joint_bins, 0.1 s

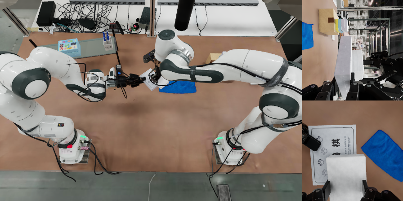R joints 59 4 -3 -111 0 116 16, 317 -44 302, 0 0 -100, 65 -76 -1, 59. L joints -4 6 -32 -151 -127 108 73, 332 55 265, 9 -100 0, 0 0 100, 25. Camera -204 25 1159, 40 -2 -91, 1 -100 2

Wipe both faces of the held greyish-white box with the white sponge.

128 128 128 128 128 128 128 57 128 128 128 128 128 128 128 0
